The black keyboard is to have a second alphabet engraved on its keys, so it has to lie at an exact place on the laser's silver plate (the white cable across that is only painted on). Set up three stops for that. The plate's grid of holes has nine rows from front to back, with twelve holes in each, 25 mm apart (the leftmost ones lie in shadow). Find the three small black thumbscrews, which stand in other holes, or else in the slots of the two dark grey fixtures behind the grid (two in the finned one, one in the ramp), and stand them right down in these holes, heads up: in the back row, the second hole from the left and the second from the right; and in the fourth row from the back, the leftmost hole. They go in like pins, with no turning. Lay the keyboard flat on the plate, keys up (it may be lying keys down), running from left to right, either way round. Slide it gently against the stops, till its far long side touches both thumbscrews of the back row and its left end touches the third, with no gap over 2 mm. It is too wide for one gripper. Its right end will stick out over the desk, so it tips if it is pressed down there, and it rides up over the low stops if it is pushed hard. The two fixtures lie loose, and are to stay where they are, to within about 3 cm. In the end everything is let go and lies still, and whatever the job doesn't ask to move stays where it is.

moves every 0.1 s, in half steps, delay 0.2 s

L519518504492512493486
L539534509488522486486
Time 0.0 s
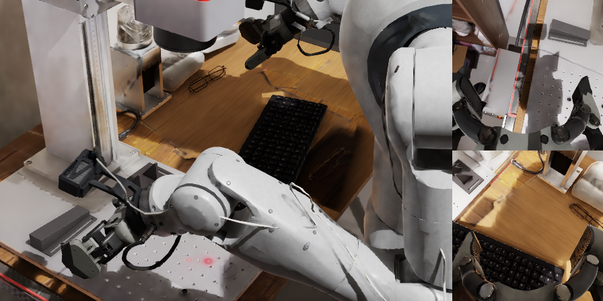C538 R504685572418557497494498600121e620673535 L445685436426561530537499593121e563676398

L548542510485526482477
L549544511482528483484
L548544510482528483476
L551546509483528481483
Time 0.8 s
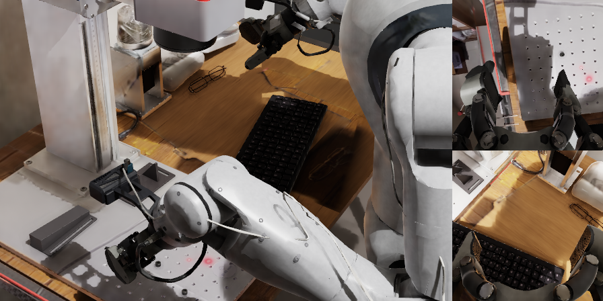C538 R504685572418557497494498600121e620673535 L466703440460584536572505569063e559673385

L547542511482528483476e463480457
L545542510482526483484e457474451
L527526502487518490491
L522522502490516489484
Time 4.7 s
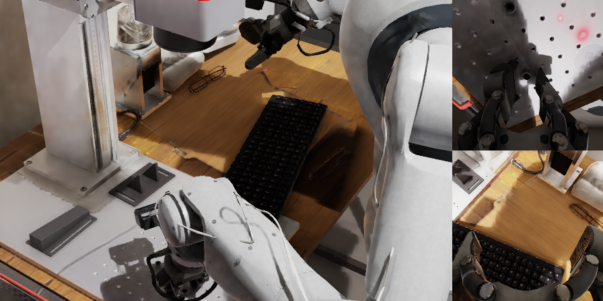C538 R504685572418557497494498600121e620673535 L481724443487595529590499544016e539659365

L498498499500500500489
L498498499500500500493
L498498499500500500493
L498498499500500500493
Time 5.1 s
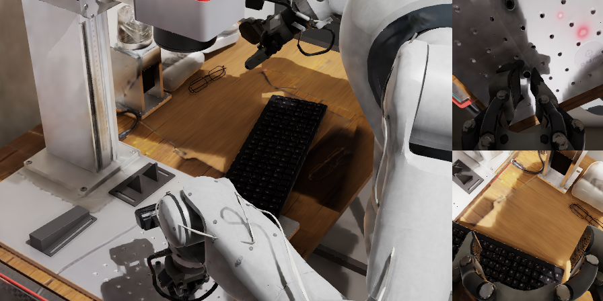C538 R504685572418557497494498600121e620673535 L481724443487595529590499544008e539658364

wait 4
L497476501
L497452501
L467460501
L436480502e453486509
L423488501e445484514
L429494498
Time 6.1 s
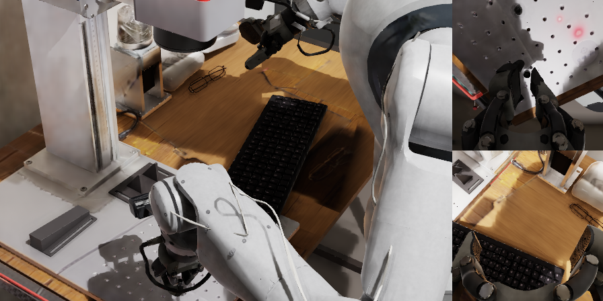C538 R504685572418557497494498600121e620673535 L473717443487595529590499544008e534657365

L440498500
L454502503
L463502504e470486508
L476502505e474482501
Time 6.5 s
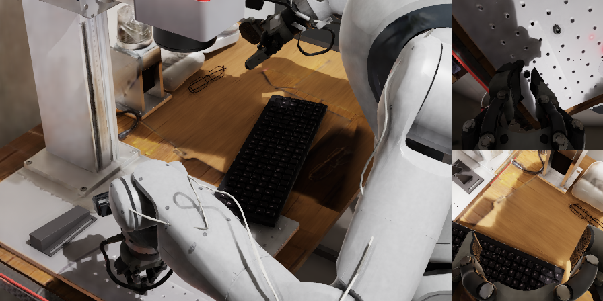C538 R504685572418557497494498600121e620673535 L462716443487595529590499544008e526655368

L485510498
L493518500
L497520501
L497516505
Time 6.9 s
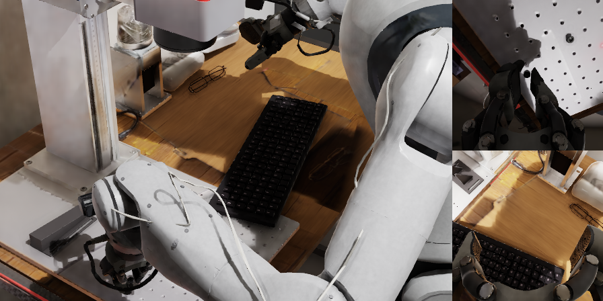C538 R504685572418557497494498600121e620673535 L458718442487595528590499544008e523654369

L496516502e491492499
L498512503e490490497
L501512498
L503514499
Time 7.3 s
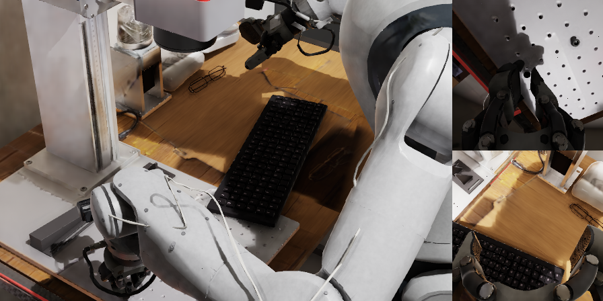C538 R504685572418557497494498600121e620673535 L458720443487595529590499544008e522654369

L504510498
L505508499
L503504499
L502504501
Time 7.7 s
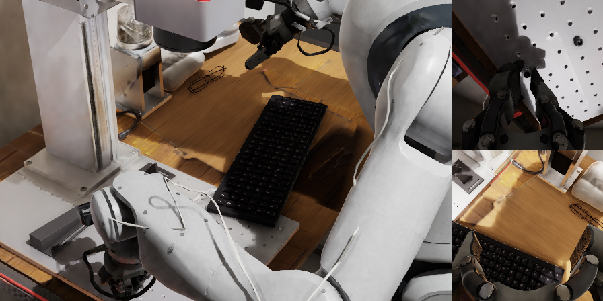C538 R504685572418557497494498600121e620673535 L458721443487595529590499544008e522653369

L502504501
L502504501
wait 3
L502504501
L502506501
L503510499
L504512498
L505512496
L500500500500500500493
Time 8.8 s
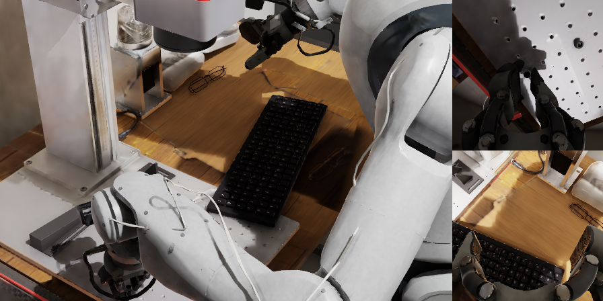C538 R504685572418557497494498600121e620673535 L457722443486594530590500544008e522653369

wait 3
L505502499
L510502499
L505500496
L494500490
L499502495
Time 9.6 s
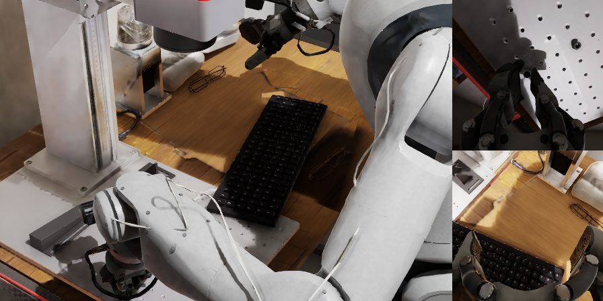C538 R504685572418557497494498600121e620673535 L458722444486594530590499544008e523653369

L505502499
L500500496
L494500494
L499500495
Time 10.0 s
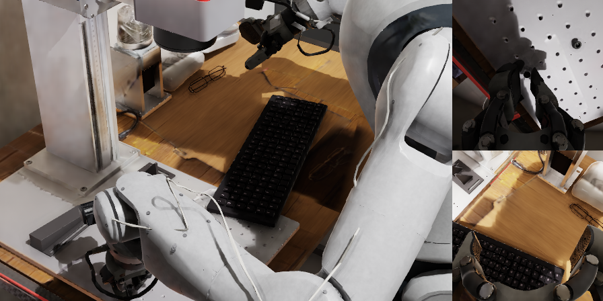C538 R504685572418557497494498600121e620673535 L458722444486594530590500544008e523653369

L508502498
L502502497
L491500495e490490497
L490500494e490488497
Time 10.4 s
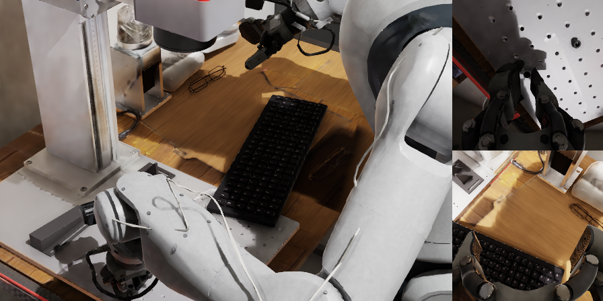C538 R504685572418557497494498600121e620673535 L458722444486594530590499544008e522653369

L500500496
L509502501
L511502502
L502502497
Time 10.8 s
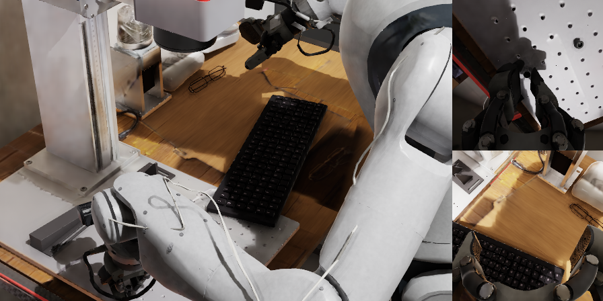C538 R504685572418557497494498600121e620673535 L458722443486594530590500544008e522652368

L495502492
L497502494
L500504493
L501504494
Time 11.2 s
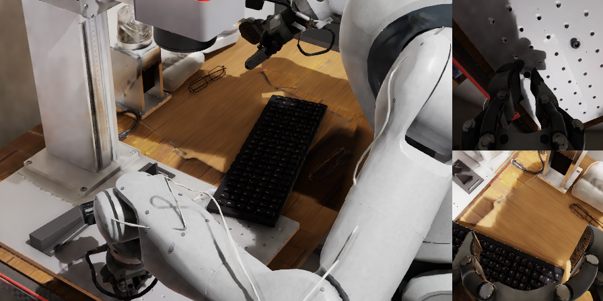C538 R504685572418557497494498600121e620673535 L458722444486594530590499544008e522652368

L501504494
L501504494
L501504494
L501504494
L501504494
L501504494
L501504494
L501502494
L504500493
L499500490
L491500488
L497500494
L505502499
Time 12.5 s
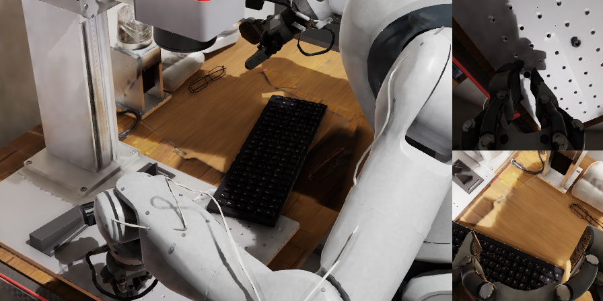C538 R504685572418557497494498600121e620673535 L458722443486594530590499543008e522652368

L502500497
L494500494
L499500495
L508502498
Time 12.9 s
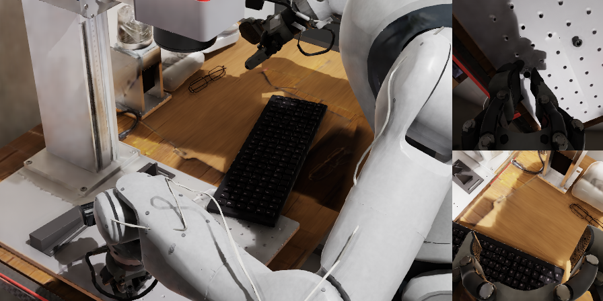C538 R504685572418557497494498600121e620673535 L458722443486594530590499544008e522652368

L503502499
L491500495
L498500496
L510502499
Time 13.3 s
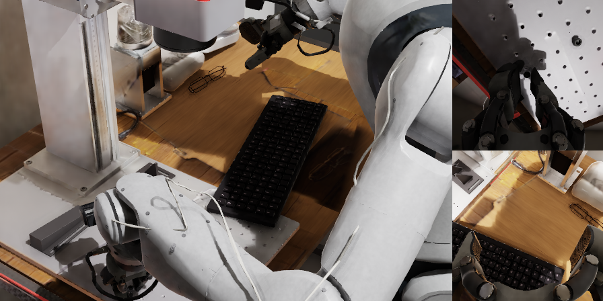C538 R504685572418557497494498600121e620673535 L458722443486594530590499544008e522652368

L503502499
L490500497
L489500496
L501500498
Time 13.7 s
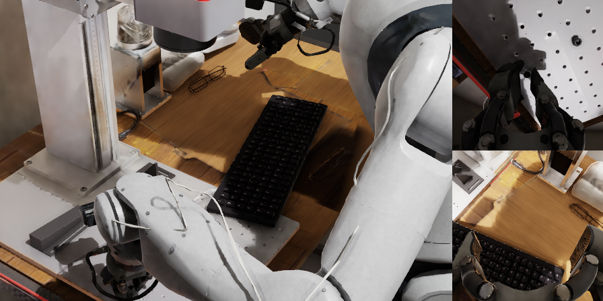C538 R504685572418557497494498600121e620673535 L457722443486594530590500544008e522652368

L511502502
L512502503
L504502498
L498502492
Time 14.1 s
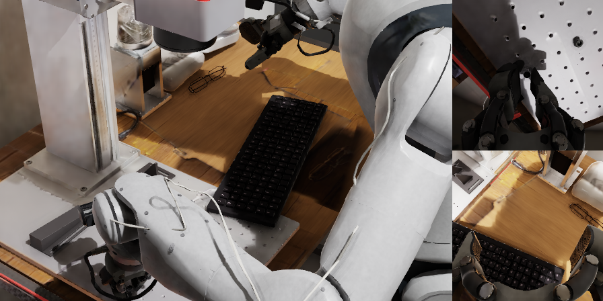C538 R504685572418557497494498600121e620673535 L458722443486594530590500544008e522652368

L498502492
L500504493
L500504493
L500504493
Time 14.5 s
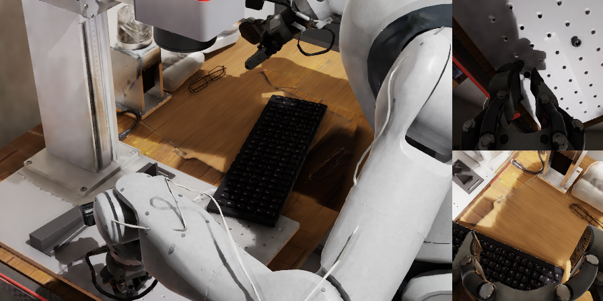C538 R504685572418557497494498600121e620673535 L458722443486594530590499544008e522652368

L500504493
L500504493
L500504493
L500504493
L500504493
L500504493
L500502496
L503500499
L496500495
L490500494
L497502498
L510502503
L504502500
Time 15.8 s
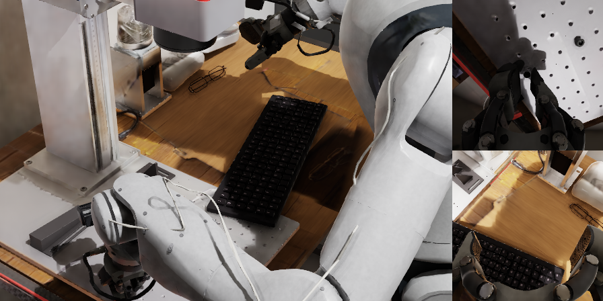C538 R504685572418557497494498600121e620673535 L457722443486594530590500544008e522652368

L493500496
L499500497
L507500500
L499498497
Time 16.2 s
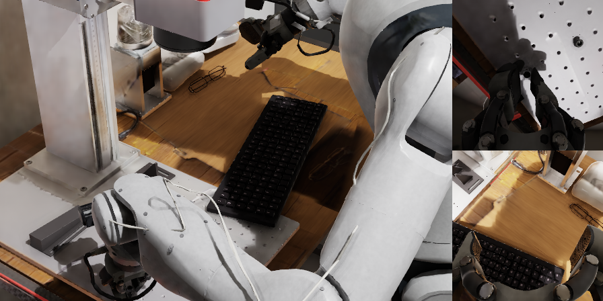C538 R504685572418557497494498600121e620673535 L458722443486594530590499544008e522652368

L491500495
L498500496
L507498500
L499498497
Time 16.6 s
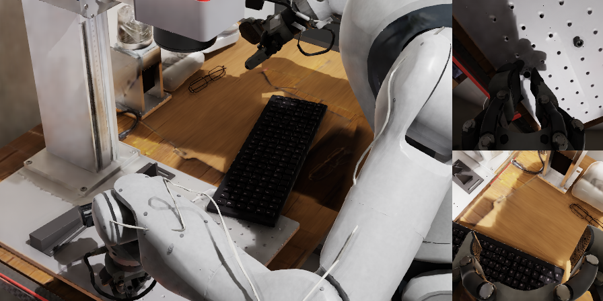C538 R504685572418557497494498600121e620673535 L458722443486594530590499544008e522652368

L491500495
L491500495
L498498499
L504496500
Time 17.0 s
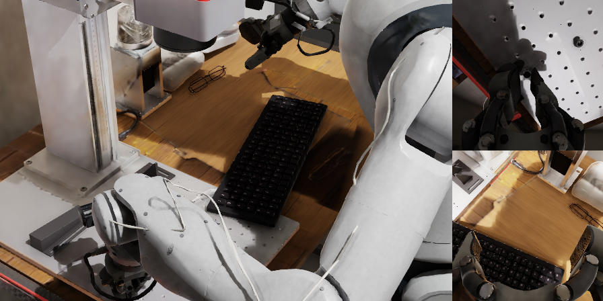C538 R504685572418557497494498600121e620673535 L458722443487594530590499544008e522652368

L506498501
L502500497
L497500494
L499500495
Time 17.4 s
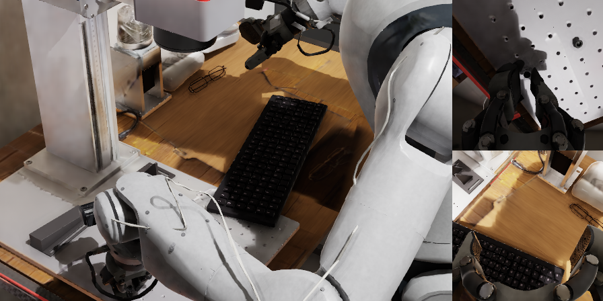C538 R504685572418557497494498600121e620673535 L458722443486594530590500544008e522652368

L500502496
L500500496
L500500496e497492494
L500500496
L500500496
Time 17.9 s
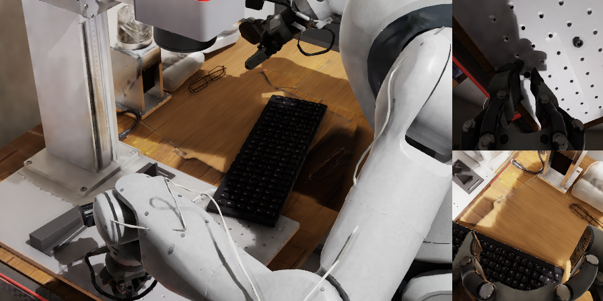C538 R504685572418557497494498600121e620673535 L458722443486594530590499544008e522652368

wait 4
L498504499
L497506501
L497506501
hold
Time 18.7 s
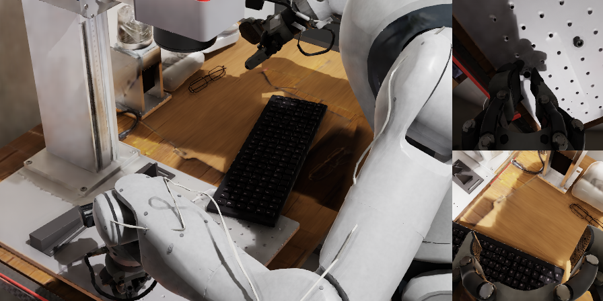C538 R504685572418557497494498600121e620673535 L458722443486594530590499544008e521652368

hold
hold
L497500501500500500515
L497500501500500500515
L497498501502500501512
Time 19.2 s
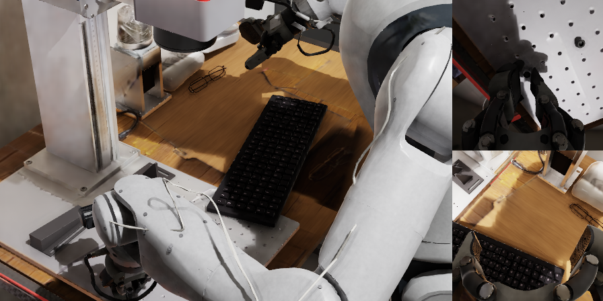C538 R504685572418557497494498600121e620673535 L458723443486595529590499544014e521652368

L500498504
hold
hold
hold
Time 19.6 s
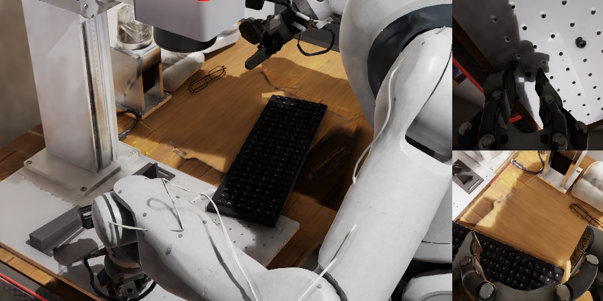C538 R504685572418557497494498600121e620673535 L458723443486594530590499544021e521651368

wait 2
L502478501
L504456505
L515458530
L526474550
L531488550
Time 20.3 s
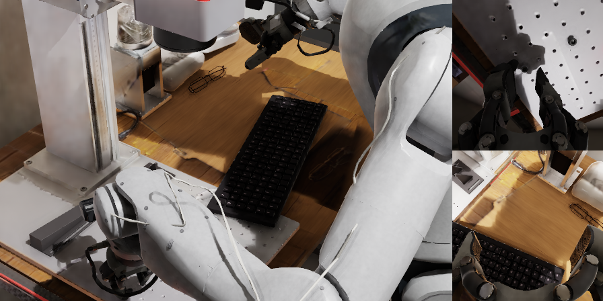C538 R504685572418557497494498600121e620673535 L459717445486595529589500545021e521651368

L528494544
L523498539
L524498538e487500513
L519498530e485494510
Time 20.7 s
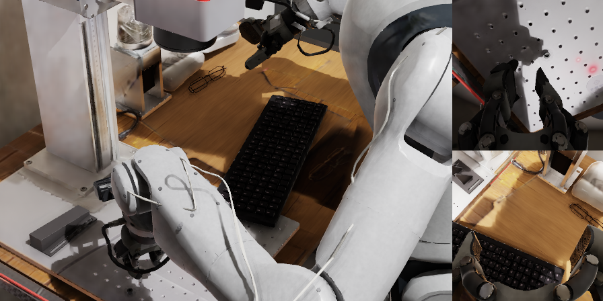C538 R504685572418557497494498600121e620673535 L465716454486594530590499545021e520653371

L511498520
L505506512
L504512509
L503514506
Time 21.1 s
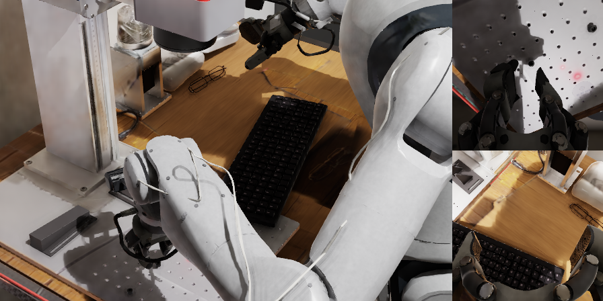C538 R504685572418557497494498600121e620673535 L467716458486594530590499544021e519653372

L504516505e492496502
L504516505e492494502
L502514501
L499508502
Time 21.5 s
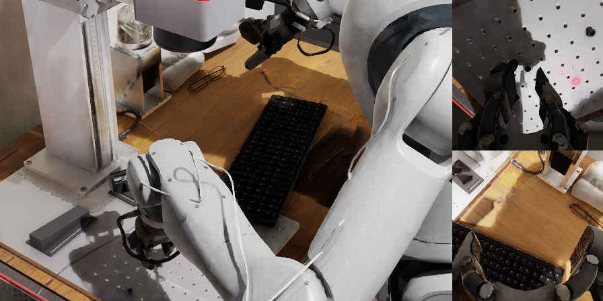C538 R504685572418557497494498600121e620673535 L468719459486594530590499544021e518653373

L499504502
hold
hold
hold
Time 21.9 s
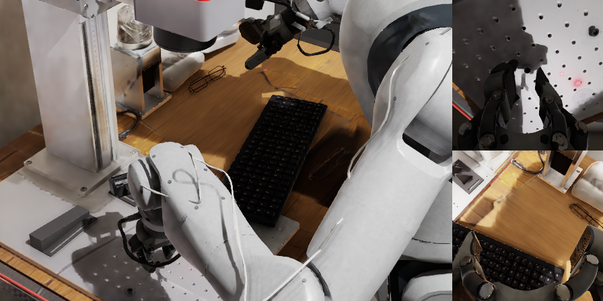C538 R504685572418557497494498600121e620673535 L468720459486594530590499544021e518653373

L501506503
L499512502
L500514500
L503516499
L503516502
L503512502
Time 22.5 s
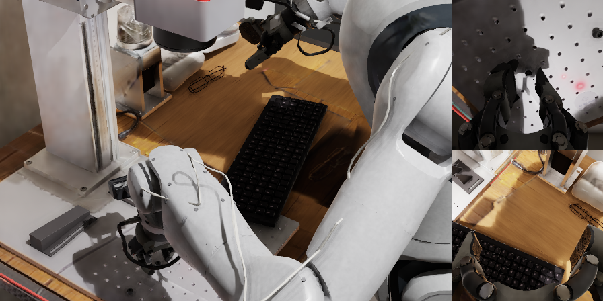C538 R504685572418557497494498600121e620673535 L468722459485594530590500544021e518653373

L502506501498500499478
L502502501498500499478
L502500501500500500489
L500500500500500500493
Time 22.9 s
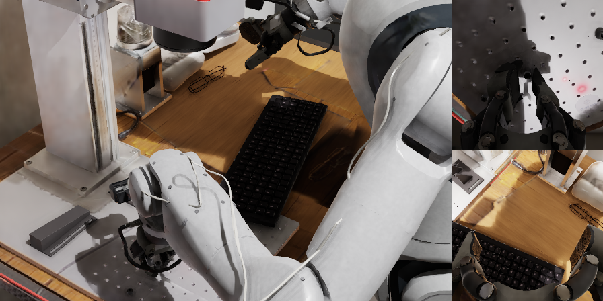C538 R504685572418557497494498600121e620673535 L468724459486595529590500544008e518654374

L500500500500500500493
L500500500500500500493
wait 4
L498476499
L498452499
L468458500
L436478499
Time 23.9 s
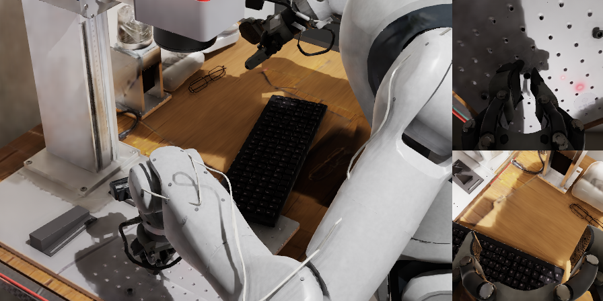C538 R504685572418557497494498600121e620673535 L468719459487595529590499544008e517653375

L421486500
L427488501
L438492503
L448496502
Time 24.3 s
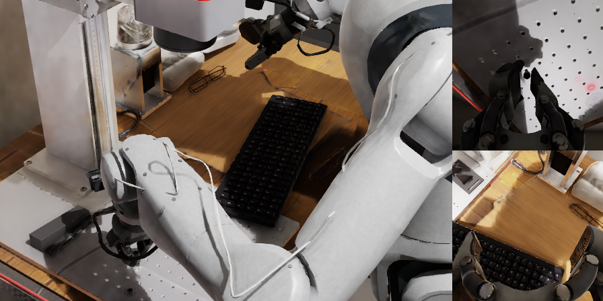C538 R504685572418557497494498600121e620673535 L456717459486595529590500544008e513651378

L459498503
L471496502
L485504503e488490505
L491512504e491492504
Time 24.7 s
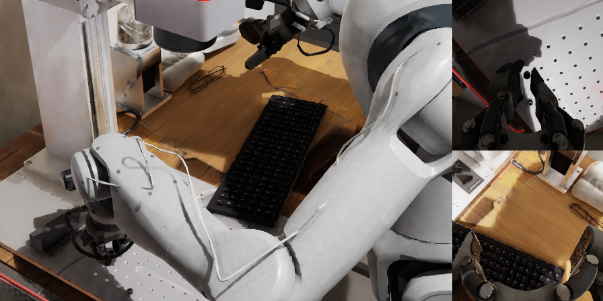C538 R504685572418557497494498600121e620673535 L447717459486595529590500544008e509650382

L494518499
L494516499
L495512501
L496508502
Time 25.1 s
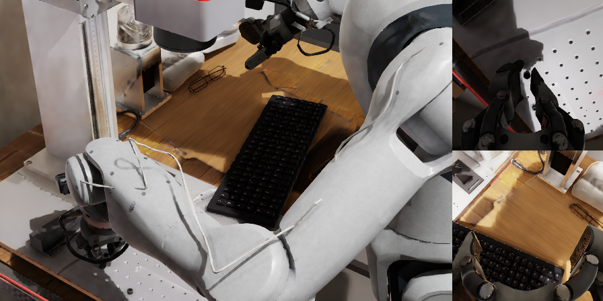C538 R504685572418557497494498600121e620673535 L446720459486595529590499544008e508650383

L499508502
L502510501
L503508499
L503506499
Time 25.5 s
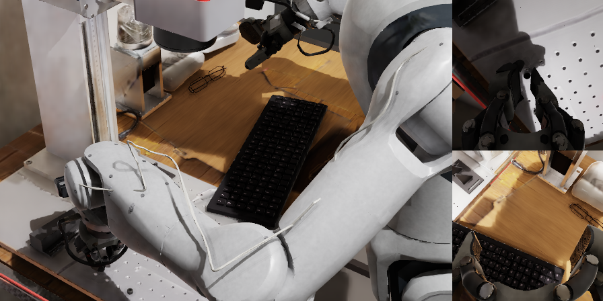C538 R504685572418557497494498600121e620673535 L445721459486594530590500544008e508650383

hold
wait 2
L506504501
L510504503
L501504498
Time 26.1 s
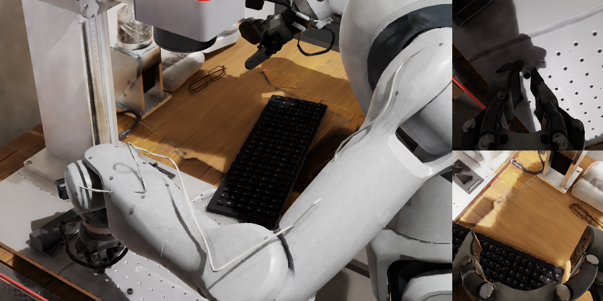C538 R504685572418557497494498600121e620673535 L446722459485594530590500544008e508650383

L495502492
L502502497
L511502504
L503500499
